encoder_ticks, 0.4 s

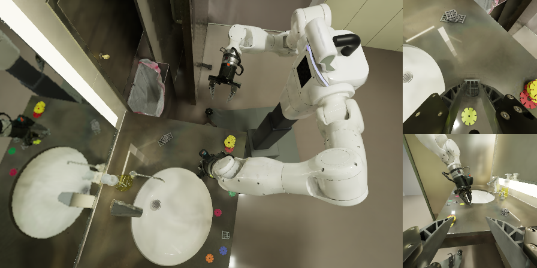R joints -101 -68 97 -128 10 33 68, 353 -16 142, 35 90 -26, 93 -37 0, 58. L joints 127 47 -94 -104 -94 14 -27, 442 236 36, 24 -35 -91, -80 -61 2, 29. Camera 479 437 1071, -3 -31 -95, -100 10 0
898,1277,3147,589,2162,2426,2816,58,3490,2586,978,864,979,2208,1744,29

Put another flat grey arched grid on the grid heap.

898,1277,3147,589,2162,2426,2816,58,3564,2645,887,928,882,2254,1781,26
